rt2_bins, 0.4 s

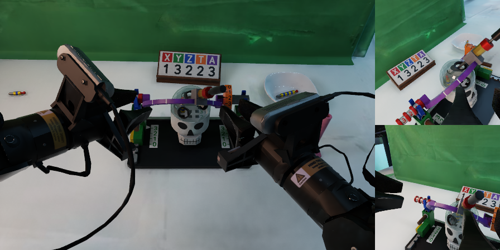R 337 -47 210, 86 50 -10, 49 -87 -4, 26. L 359 103 196, 69 -65 -32, -72 -67 -18, 29. Camera 17 30 537, 67 -1 -75, 1 -100 3

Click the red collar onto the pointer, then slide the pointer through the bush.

0 128 128 128 128 128 128 186 128 128 128 128 128 128 180
